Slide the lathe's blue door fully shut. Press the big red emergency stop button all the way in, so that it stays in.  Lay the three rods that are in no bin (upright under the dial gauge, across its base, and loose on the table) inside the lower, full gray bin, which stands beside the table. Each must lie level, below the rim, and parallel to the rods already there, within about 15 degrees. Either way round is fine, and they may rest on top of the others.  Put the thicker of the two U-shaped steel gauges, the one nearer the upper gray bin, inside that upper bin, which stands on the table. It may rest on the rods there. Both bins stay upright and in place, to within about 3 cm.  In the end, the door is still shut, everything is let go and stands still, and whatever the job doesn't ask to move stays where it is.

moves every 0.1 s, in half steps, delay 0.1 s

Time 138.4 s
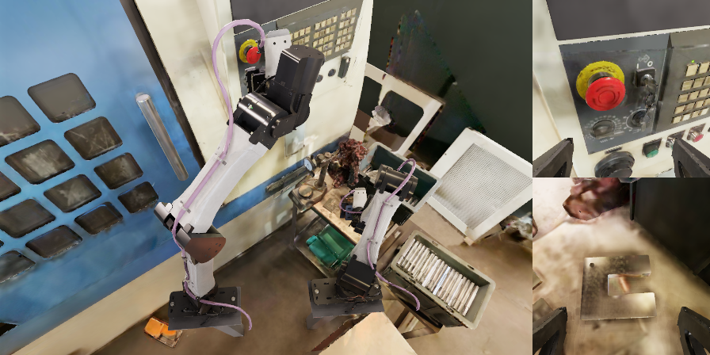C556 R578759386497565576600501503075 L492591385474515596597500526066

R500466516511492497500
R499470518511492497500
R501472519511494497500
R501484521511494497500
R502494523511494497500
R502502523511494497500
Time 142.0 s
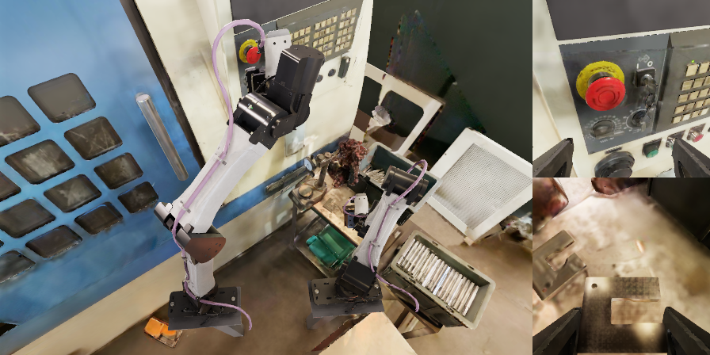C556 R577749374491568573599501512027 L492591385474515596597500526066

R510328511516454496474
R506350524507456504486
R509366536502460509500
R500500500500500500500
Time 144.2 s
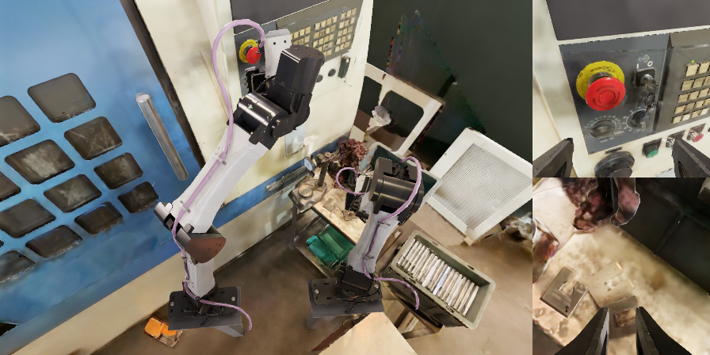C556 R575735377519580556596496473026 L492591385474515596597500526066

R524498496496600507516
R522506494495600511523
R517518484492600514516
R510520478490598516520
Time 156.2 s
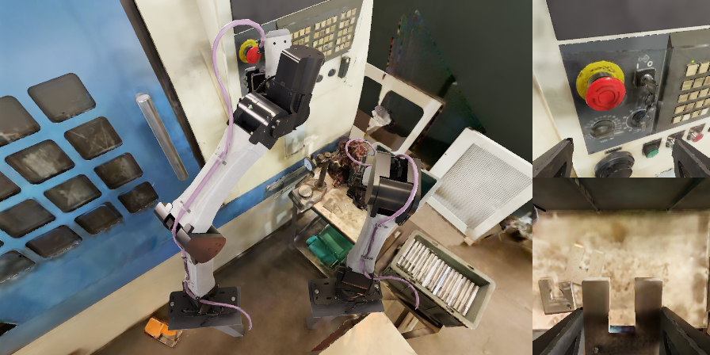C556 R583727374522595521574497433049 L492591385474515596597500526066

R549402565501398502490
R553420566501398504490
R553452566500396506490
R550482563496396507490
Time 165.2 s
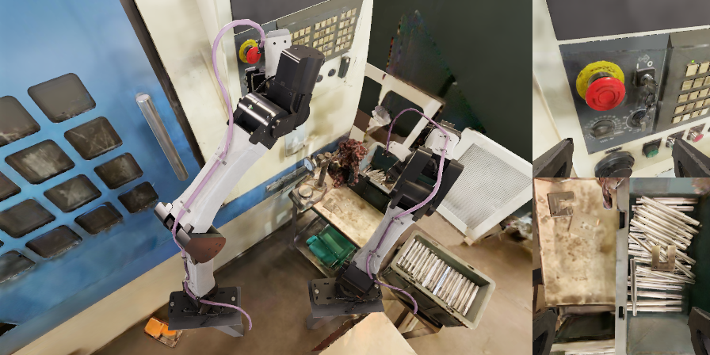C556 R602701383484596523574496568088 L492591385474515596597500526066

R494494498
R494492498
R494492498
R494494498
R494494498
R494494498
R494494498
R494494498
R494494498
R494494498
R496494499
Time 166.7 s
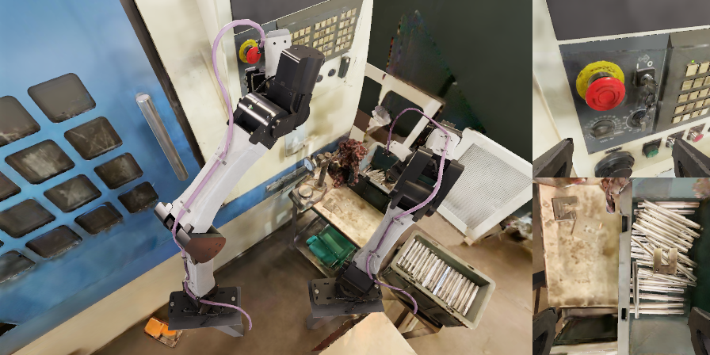C556 R602700383482595523574497567088 L492591385474515596597500526066

hold
hold
hold
hold
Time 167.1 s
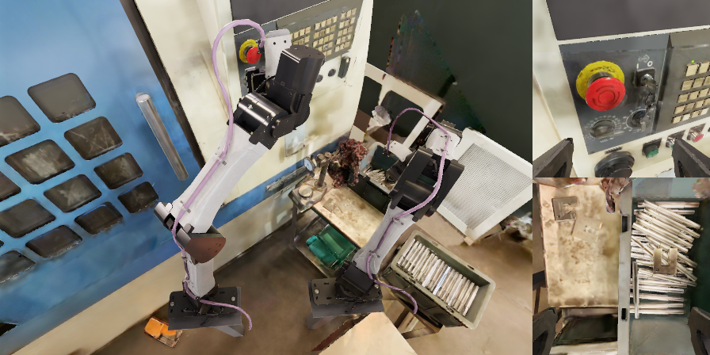C556 R602700383482595523574497567088 L492591385474515596597500526066

hold
hold
hold
hold
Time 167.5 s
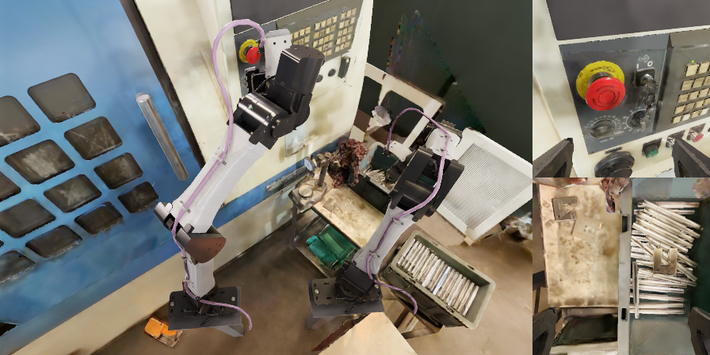C556 R602700383482595523574497567088 L492591385474515596597500526066

hold
hold
hold
hold
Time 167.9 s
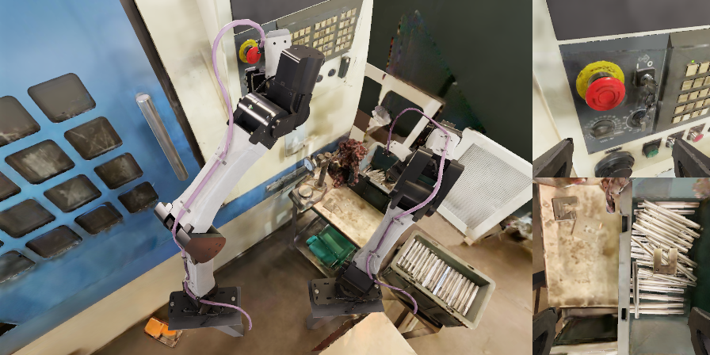C556 R602700383482595523574497567088 L492591385474515596597500526066

done
